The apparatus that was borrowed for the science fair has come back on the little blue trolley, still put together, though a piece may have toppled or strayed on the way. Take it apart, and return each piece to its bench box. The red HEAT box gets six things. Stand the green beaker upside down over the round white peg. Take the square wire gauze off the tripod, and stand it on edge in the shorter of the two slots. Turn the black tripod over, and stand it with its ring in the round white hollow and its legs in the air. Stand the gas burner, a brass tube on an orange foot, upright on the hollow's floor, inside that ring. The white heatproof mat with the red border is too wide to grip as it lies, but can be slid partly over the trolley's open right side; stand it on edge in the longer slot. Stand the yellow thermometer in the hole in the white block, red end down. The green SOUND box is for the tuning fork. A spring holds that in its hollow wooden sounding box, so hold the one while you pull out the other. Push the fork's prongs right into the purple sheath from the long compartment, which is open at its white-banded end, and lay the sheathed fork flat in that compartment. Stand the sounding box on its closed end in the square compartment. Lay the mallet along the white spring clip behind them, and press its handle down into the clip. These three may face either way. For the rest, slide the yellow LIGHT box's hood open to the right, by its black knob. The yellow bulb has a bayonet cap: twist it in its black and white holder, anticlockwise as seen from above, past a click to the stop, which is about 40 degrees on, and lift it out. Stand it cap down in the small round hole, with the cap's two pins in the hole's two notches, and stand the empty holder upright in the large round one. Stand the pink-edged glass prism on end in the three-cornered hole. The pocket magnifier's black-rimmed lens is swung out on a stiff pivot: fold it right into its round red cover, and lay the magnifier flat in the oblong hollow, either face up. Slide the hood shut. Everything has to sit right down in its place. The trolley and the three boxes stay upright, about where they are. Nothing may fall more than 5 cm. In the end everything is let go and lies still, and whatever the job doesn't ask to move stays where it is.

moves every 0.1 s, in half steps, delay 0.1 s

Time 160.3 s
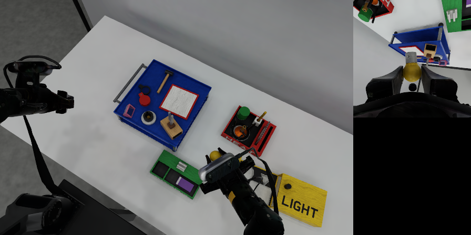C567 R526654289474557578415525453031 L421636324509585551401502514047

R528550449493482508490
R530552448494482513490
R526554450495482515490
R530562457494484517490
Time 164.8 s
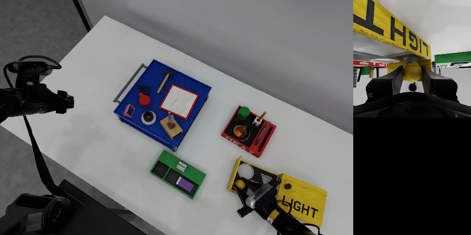C567 R551696276450550570418498443031 L421636324509585551401502514047

R502510499
R502504499
R502504499
R502504499
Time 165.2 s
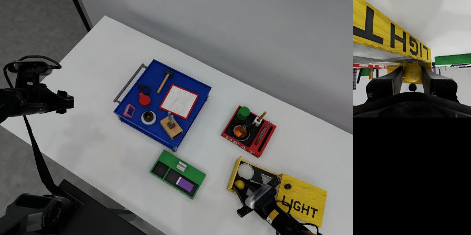C567 R551697276449550571418499442031 L421636324509585551401502514047

R502504499
R502504499
R502502499
hold
R502502499
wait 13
R502502499498500501514
R502502499498500501509
R502502499498500501507
R495498499
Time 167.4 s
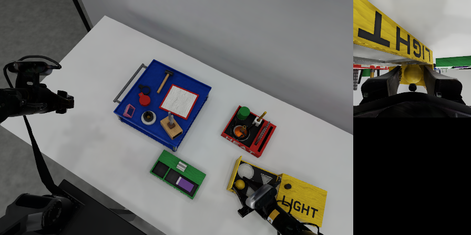C567 R552698276450551570418500442040 L421636324509585551401502514047

R493494500
R493494500
R498474485
R504452472503498505500
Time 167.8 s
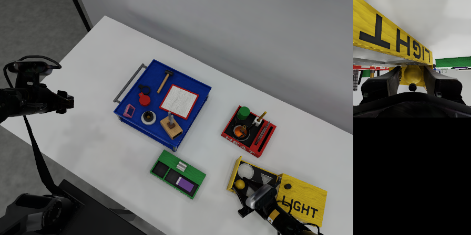C567 R552698276450551570418499442040 L421636324509585551401502514047

R497416479509496504500
R485390495514494504500
R469376514518496503512
R459374524519498505512
